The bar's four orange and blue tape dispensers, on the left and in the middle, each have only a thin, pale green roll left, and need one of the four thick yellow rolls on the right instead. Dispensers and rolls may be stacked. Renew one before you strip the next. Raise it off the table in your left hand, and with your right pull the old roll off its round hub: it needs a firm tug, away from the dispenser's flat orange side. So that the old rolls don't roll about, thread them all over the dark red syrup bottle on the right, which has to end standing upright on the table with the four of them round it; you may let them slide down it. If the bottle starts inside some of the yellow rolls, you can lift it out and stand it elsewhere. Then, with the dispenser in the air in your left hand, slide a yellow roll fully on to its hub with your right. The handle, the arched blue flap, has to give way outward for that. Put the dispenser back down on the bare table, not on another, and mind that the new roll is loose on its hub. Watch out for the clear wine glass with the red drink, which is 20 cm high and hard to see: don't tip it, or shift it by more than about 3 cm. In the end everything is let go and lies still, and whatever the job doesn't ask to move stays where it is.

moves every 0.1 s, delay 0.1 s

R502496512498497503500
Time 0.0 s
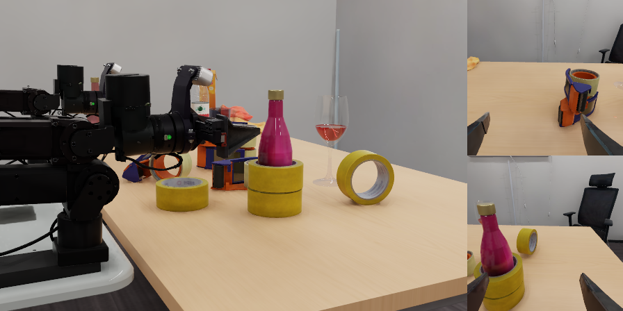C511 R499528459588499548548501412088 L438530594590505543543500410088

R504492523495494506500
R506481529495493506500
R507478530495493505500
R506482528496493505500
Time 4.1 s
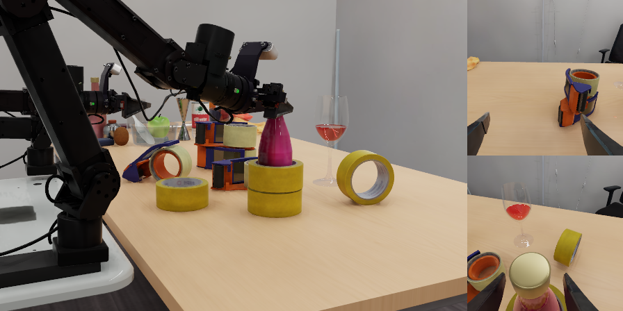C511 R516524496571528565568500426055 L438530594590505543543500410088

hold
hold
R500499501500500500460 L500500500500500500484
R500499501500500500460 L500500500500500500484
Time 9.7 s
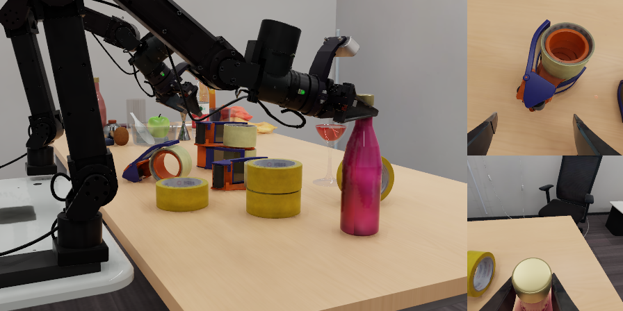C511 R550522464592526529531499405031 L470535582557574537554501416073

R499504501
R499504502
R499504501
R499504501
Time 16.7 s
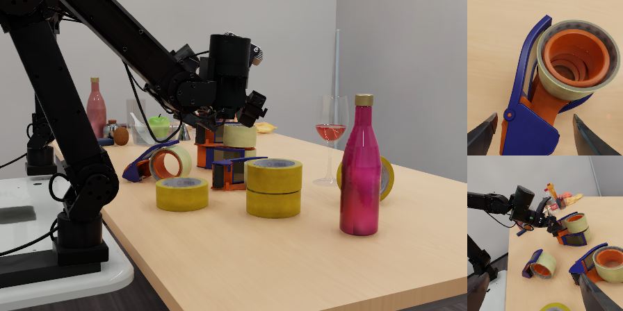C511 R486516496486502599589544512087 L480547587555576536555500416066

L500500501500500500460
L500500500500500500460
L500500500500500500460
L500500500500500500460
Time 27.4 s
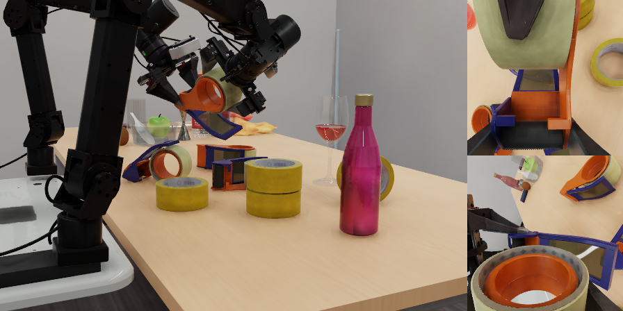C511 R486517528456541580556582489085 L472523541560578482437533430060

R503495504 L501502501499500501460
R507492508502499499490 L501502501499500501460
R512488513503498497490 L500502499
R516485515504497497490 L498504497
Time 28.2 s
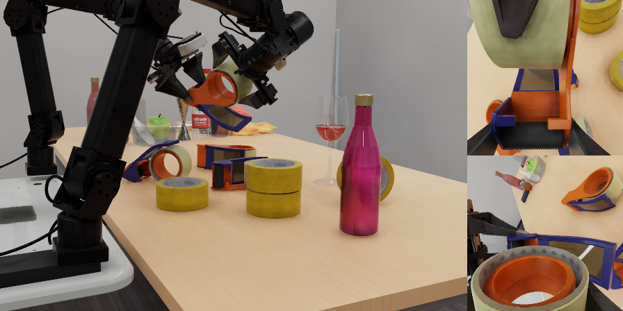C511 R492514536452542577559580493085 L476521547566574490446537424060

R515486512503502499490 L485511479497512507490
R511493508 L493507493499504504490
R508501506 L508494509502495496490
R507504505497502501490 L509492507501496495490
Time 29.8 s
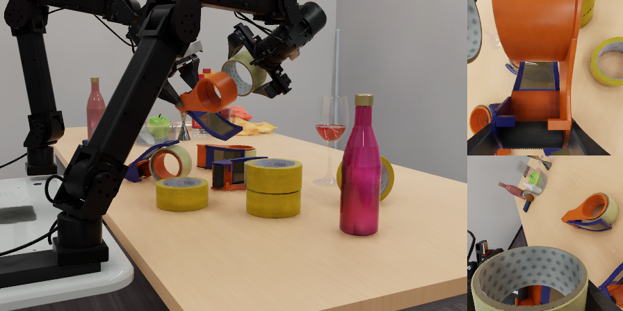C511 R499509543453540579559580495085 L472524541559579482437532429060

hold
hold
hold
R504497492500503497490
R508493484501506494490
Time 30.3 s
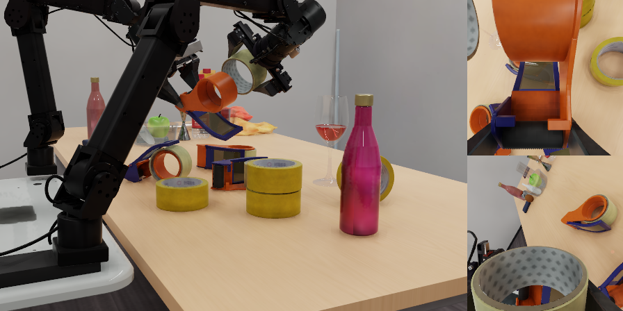C511 R499509543455540580560580494085 L472524541559579482437532429060

R513488475503510489490
R517485471504512487490
R513490481503509490490
R513491481503509490490
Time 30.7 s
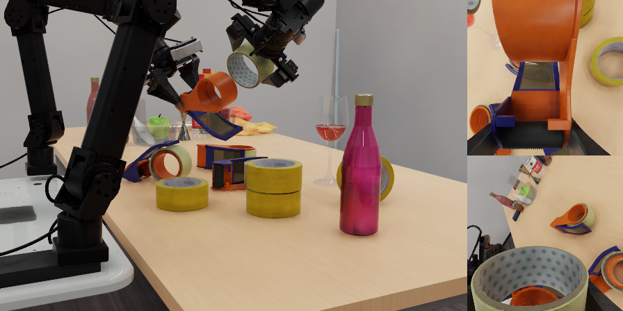C511 R503504533470542586569572489085 L472524541559579482437532429060

R514493475503510489490
R513492480502508491490
R514490480503509489490
R513493475503510488490
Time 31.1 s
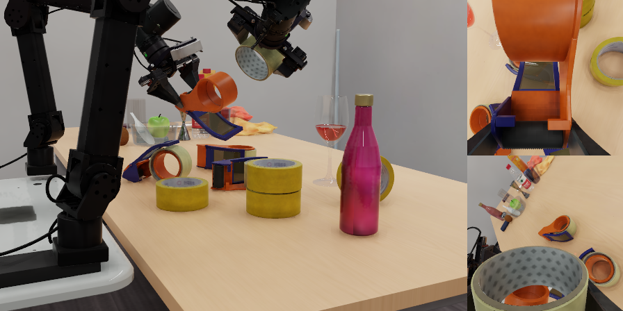C511 R507500525485542589575563483085 L472524541559579482437532429060

R513494480502509491490
R514491480503509489490
R515494475503511488490
R514494480502509490490
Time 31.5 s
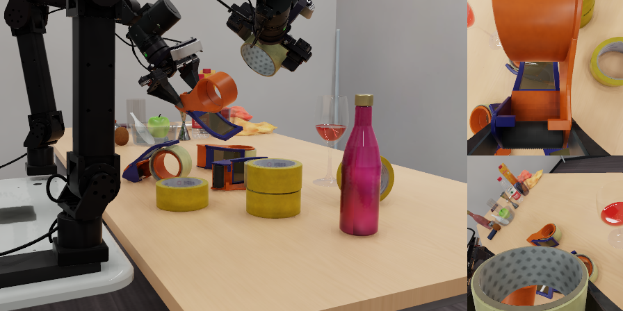C511 R511498516501540592580554475085 L472524541559579482437532429060

R514492480503509489490
R515495474503510488490
R514496480502508490490
R514494480502509489490
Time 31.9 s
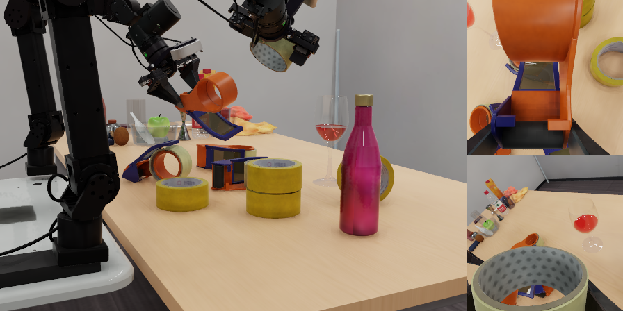C511 R516495506518536592583545466085 L472524541559579482437532429060

R516496473503511487490
R514496479502509490490
R515495480502509489490
R516498473503511487490
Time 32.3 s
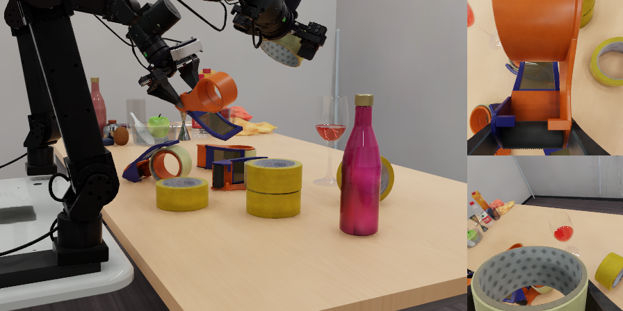C511 R520494498533529590584535458085 L472524541559579482437532429060

R520497465504514485490
R520495465504514483490
R520496466504514483490
R520497465504515484490
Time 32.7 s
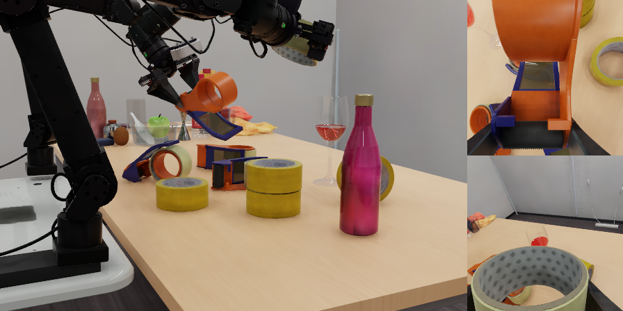C511 R525494485551518584581523446085 L472524541559579482437532429060

R520498465504515484490
R520499464504515484490
R513498478503509489490
R512498480502509490490
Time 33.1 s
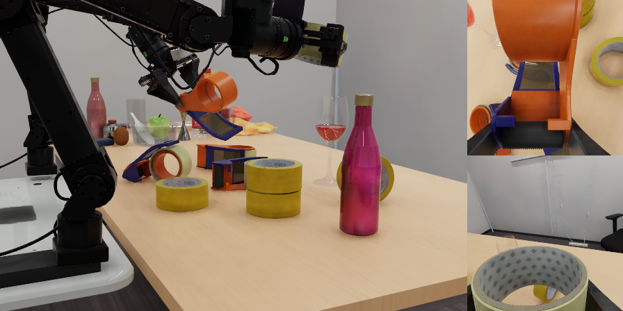C511 R532495472567504574573511433085 L472524541559579482437532429060

R512500478503509489490
R514503475503510490490
R512503480502508492490
R509503485502507493490
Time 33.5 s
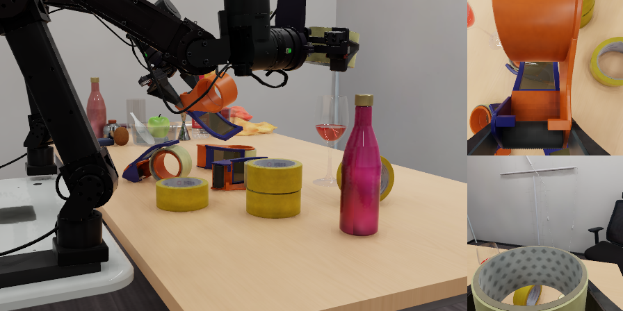C511 R535496465574494567567505426085 L472524541559579482437532429060

R508505488502506495490
R507504490502505496490
R506503490501504497490
R506503491501504497490
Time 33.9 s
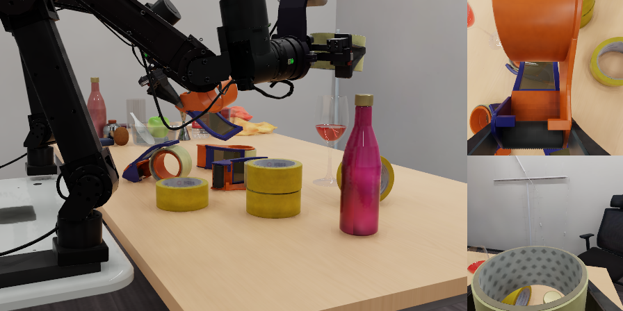C511 R537498461577488563564502423085 L472524541559579482437532429060

R506504492501504497490
R506505492501504497490
R505503492501504498490
R504501494501503499490
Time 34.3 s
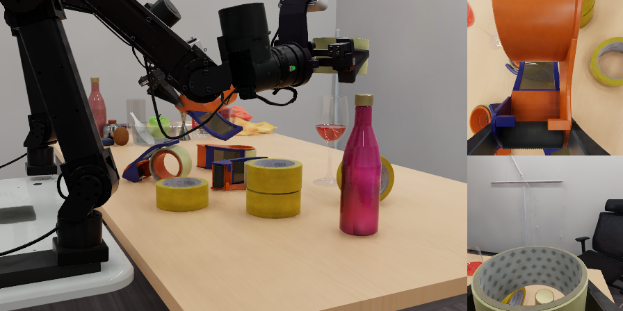C511 R538499459578486561562500421085 L472524541559579482437532429060

R504501496
R504501497
R503502497
R503502497
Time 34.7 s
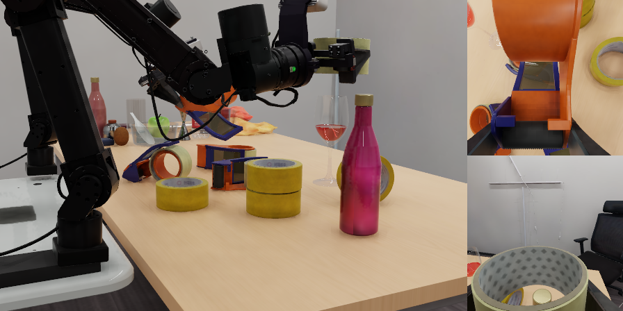C511 R538499458578485561561500421085 L472524541559579482437532429060

R503501497
R503501498
R502501499
hold
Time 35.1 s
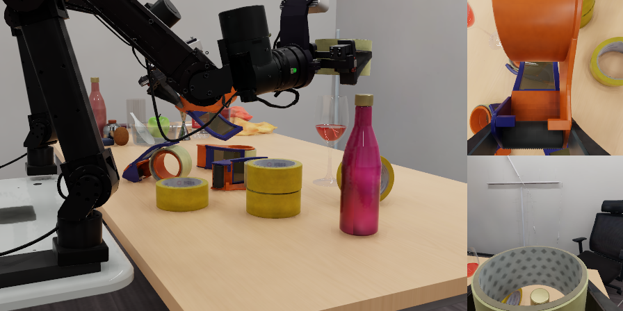C511 R539500458579485559560500420085 L472524541559579482437532429060

hold
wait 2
R508502505
R516505511501500500490
R524508516
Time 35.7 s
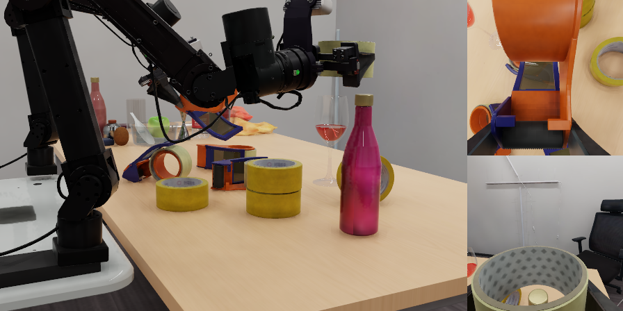C511 R541501459579485559560501420085 L472524541559579482437532429060

R527510518502501499490
R519506512
R508514505
R503524502
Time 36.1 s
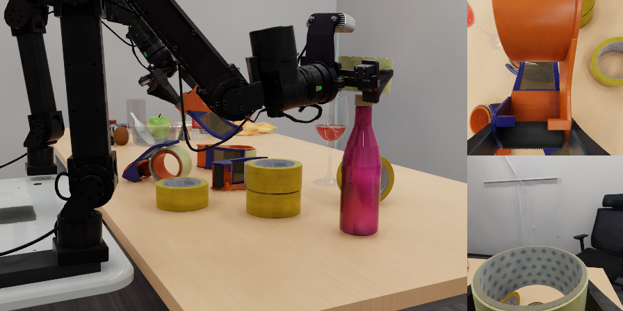C511 R549506464580485558559503420085 L472524541559579482437532429060

R501521501
R499519501
R498518501500499497490
R499523501
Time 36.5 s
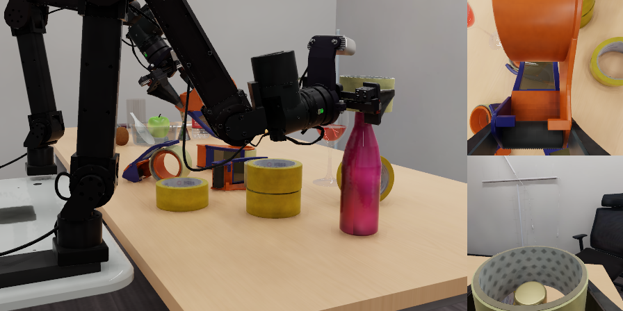C511 R550515464580484558559503419085 L472524541559579482437532429060

R498512502
R498508502
R498509501
R498512501
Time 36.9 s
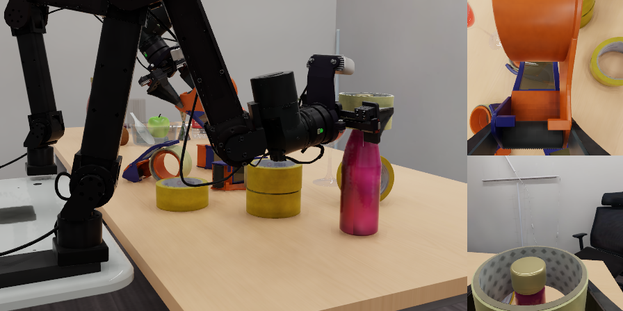C511 R550521464580484558559503419085 L472524541559579482437532429060

R498509502
R499507502
R499507501
R498507501
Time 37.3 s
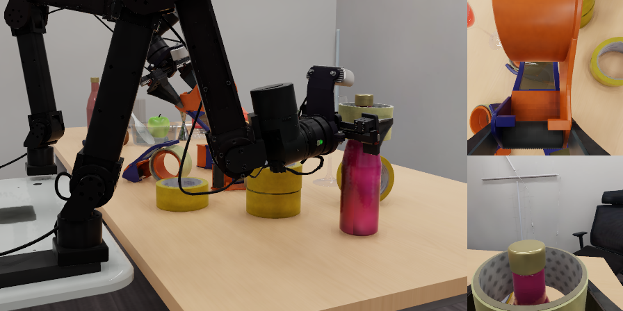C511 R550525464580484558559503419085 L472524541559579482437532429060

R498508502
R498506502
R498503502
R498500502
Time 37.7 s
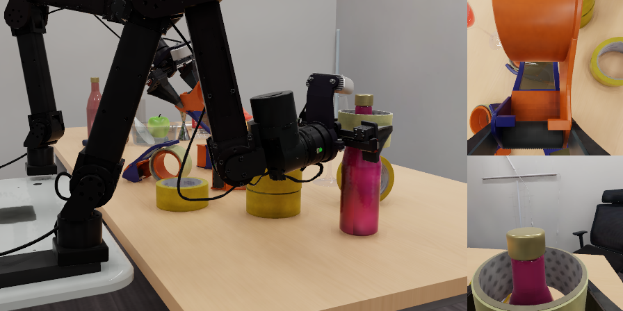C511 R550527464580483558559503419085 L472524541559579482437532429060

R499500502
hold
hold
hold
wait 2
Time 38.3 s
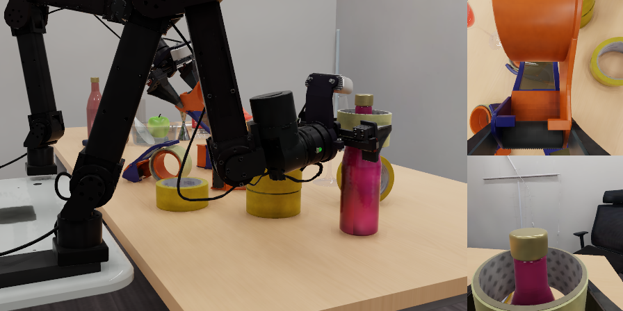C511 R549527464579483558560502420085 L472524541559579482437532429060

hold
R500500500499500500514 L497500505503500496490
L494499509506500492490
R493498494 L492498515510499487490
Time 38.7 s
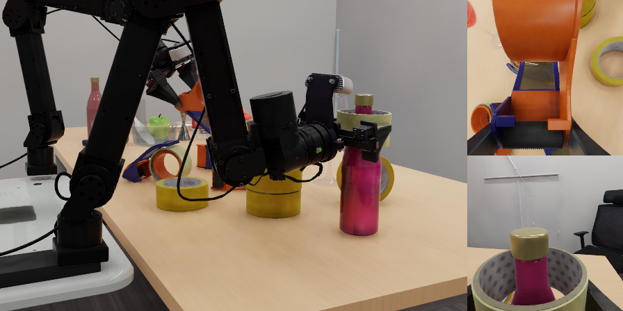C511 R549527465579484559560502420086 L471524542561577483438534430060

R486494489 L491498518512498484490
R478490483 L490497519513498482490
R473488480 L491496519514498482490
R482492487 L496496512510499488490
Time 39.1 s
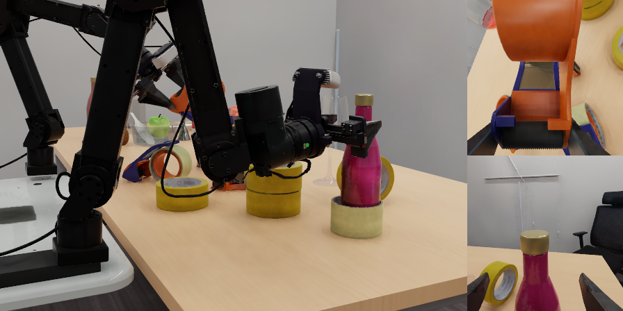C511 R543524460579483559560501420087 L466524549576565494447555435060

R481497493499501505500 L501497506505499495490
R475500495497502510500 L503499502
R476503502494504514500 L501500501
R482512509493506518500
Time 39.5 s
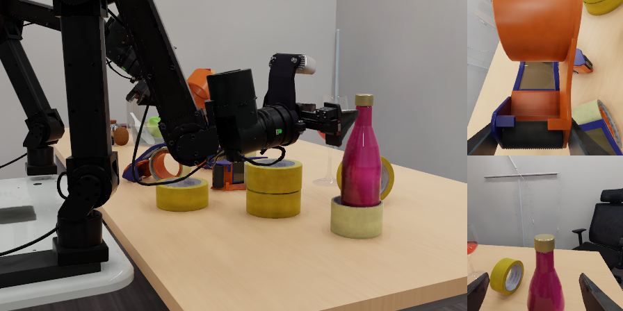C511 R533520458581488558559502419087 L466523551580560498452562438060

R487519513492507522500
R489521513491508522500
R492518514490508522500
R494516515490508521500
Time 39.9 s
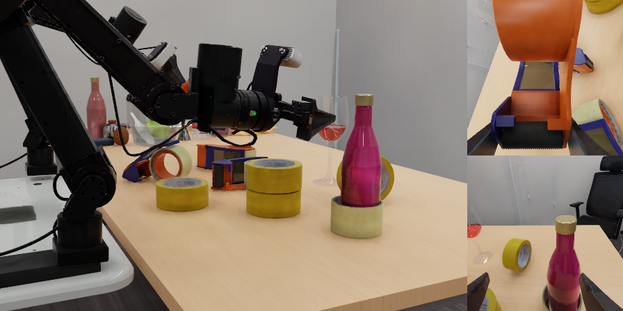C511 R527523464584513553552507415087 L466523551580560499452563439060

R498515516490508520500
R500514518490508520500
R504512520491508520500
R507512522491508519500
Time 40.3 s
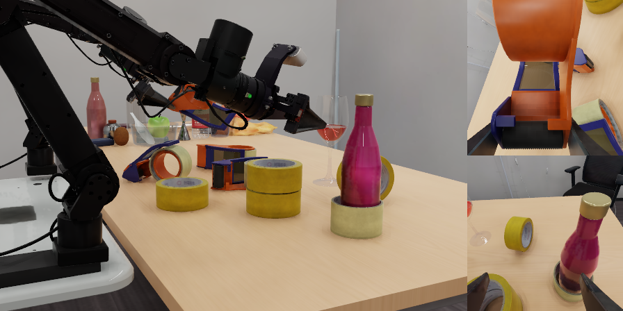C511 R526527472581539543544508411087 L466523551580560499452563439060

R512512524491508519500
R515511526491508519500
R517510527492507518500
R517510526492507517500
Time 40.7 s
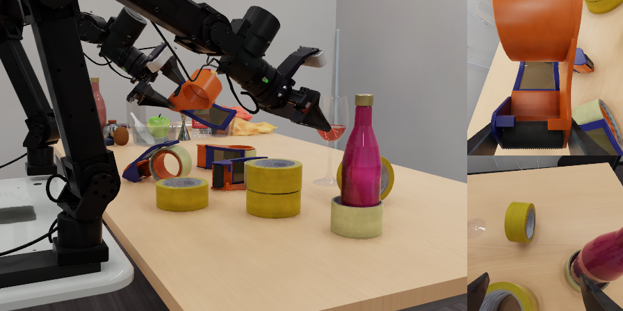C511 R532530484572561532536506407087 L466523551580560499452563439060

R512508517494506513500
R512507516494506512500
R516506518493506512500
R515506519494505512500
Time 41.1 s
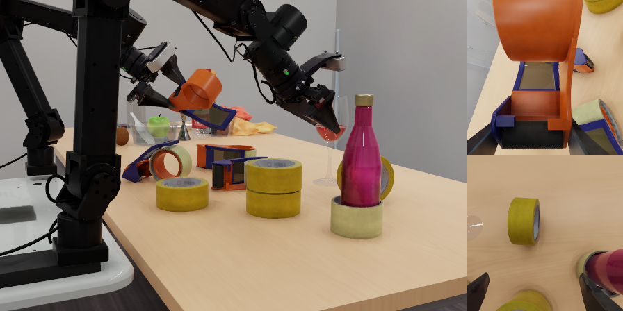C511 R538532494562575522529505404087 L466523551580560499452563439060

R511507514494504511500
R509505510495503508500
R507504508496503506500
R505503506496503505500
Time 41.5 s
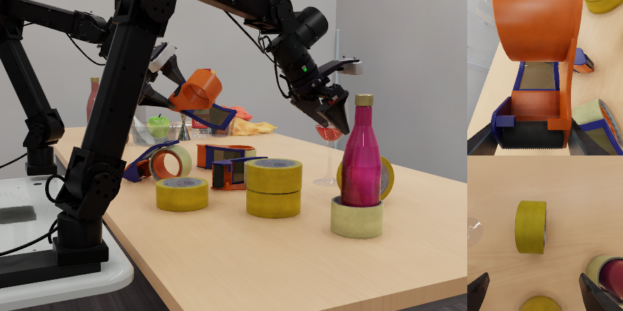C511 R544534501554583516525503403087 L466523551580560499452563439060

R504502504497502505500
R503502502497502504500
R503502502497502504500
R503502503497502503500
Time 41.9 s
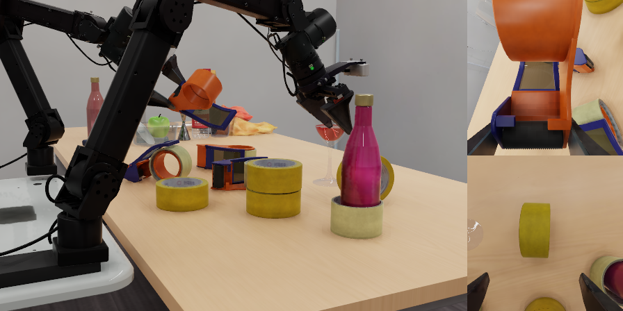C511 R546534504550586513523501403087 L466523551580560499452563439060

R503502503498501503500
R502502502498501503500
hold
R498501497
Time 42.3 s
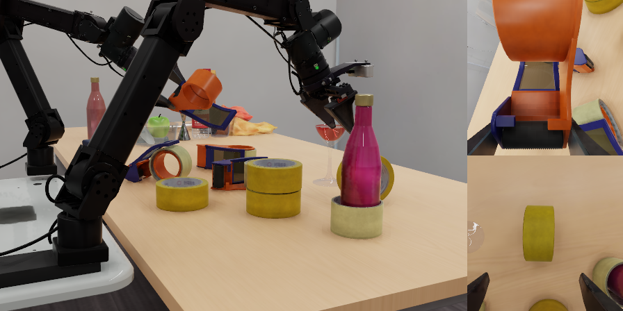C511 R548535506548587511522500402087 L466523551580560499452563439060

R499500497
R499500498
hold
hold
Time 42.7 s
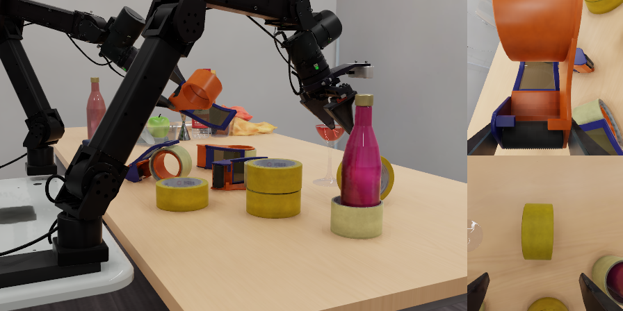C511 R547535505547588510522500402087 L466523551580560499452563439060

hold
hold
hold
R505508501500501500489
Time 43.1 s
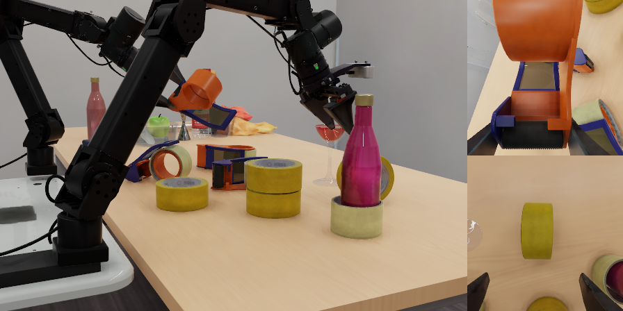C511 R547535505547588510522500402087 L466523551580560499452563439060

R510517502500501500489
R513522504500501500494
R512521504
R510517503
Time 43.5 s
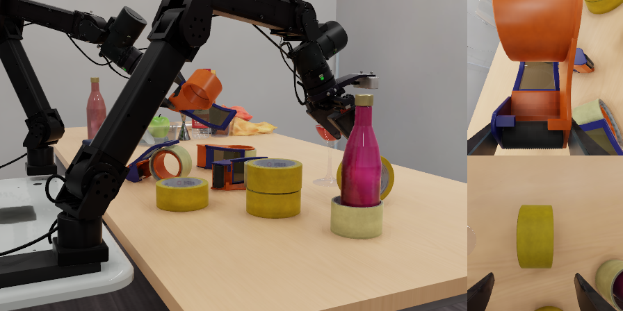C511 R550541506546588509520500402077 L466523551580560499452563439060

R507512503
R506510503
R505509503
R504509503
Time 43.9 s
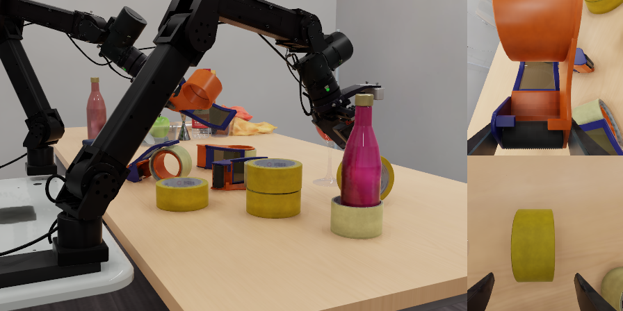C511 R553546506546588509519500402077 L466523551580560499452563439060

R504508502
R504508502
R504509502
R503507502
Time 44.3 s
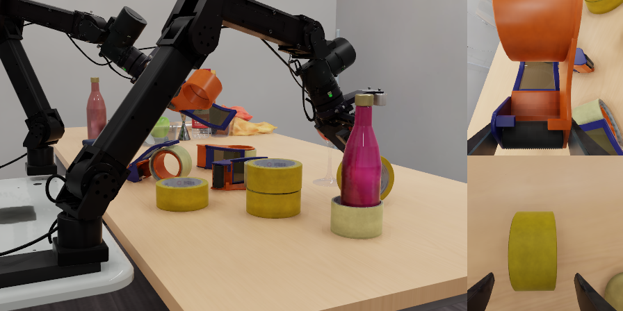C511 R554548507547588509519500402077 L466523551580560499452563439060

R502504501
R501502501
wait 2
R500502501
hold
